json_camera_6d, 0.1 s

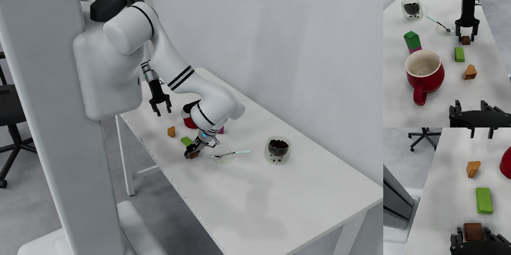R 5 95 1226, -31 50 81, 79 -34 51, 45. L -120 -70 1405, 32 95 6, -83 31 -46, 45. Camera 780, 0 -83 -56
{"right": {"position": [0.005, 0.095, 1.226], "rotation": [-0.536, -0.794, 0.287, 0.785, -0.345, 0.514], "gripper": 0.045}, "left": {"position": [-0.120, -0.070, 1.405], "rotation": [0.452, -0.102, -0.886, -0.832, 0.309, -0.460], "gripper": 0.045}}

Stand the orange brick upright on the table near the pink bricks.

{"right": {"position": [0.007, 0.081, 1.215], "rotation": [-0.539, -0.789, 0.294, 0.786, -0.345, 0.514], "gripper": 0.046}, "left": {"position": [-0.120, -0.069, 1.405], "rotation": [0.453, -0.102, -0.886, -0.833, 0.307, -0.461], "gripper": 0.046}}
